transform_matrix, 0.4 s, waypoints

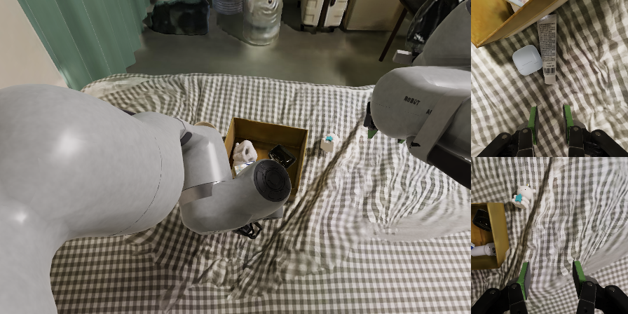R 470 -345 278, 20 -6 -98, -27 -96 0, 58. L 369 32 87, 23 28 -93, -63 -69 -36, 34. Camera 53 3 834, 55 -2 -83, -4 -100 0
right matrix: 0.942 -0.265 0.204 0.470 -0.259 -0.964 -0.056 -0.345 0.211 0.000 -0.977 0.278; gripper: 0.058
left matrix: 0.743 -0.628 0.232 0.369 -0.669 -0.690 0.276 0.032 -0.013 -0.360 -0.933 0.087; gripper: 0.034

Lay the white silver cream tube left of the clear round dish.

right matrix: 0.944 -0.263 0.199 0.469 -0.256 -0.965 -0.058 -0.345 0.207 0.004 -0.978 0.278; gripper: 0.057
left matrix: 0.745 -0.625 0.233 0.383 -0.667 -0.695 0.267 0.028 -0.005 -0.354 -0.935 0.075; gripper: 0.033
